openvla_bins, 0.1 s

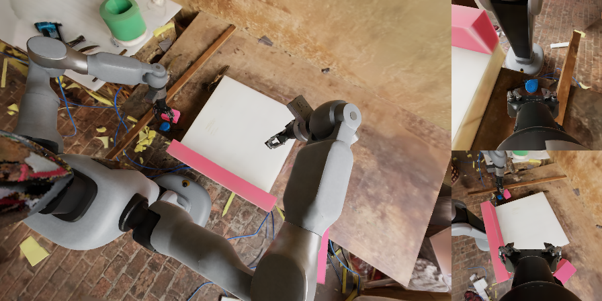R 184 -58 728, -20 2 98, 77 -61 16, 101. L -343 -160 1098, -10 59 80, -96 -27 8, 75. Camera 1072, 0 -26 -97

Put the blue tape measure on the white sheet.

128 128 128 128 128 128 255 128 130 132 128 128 128 191
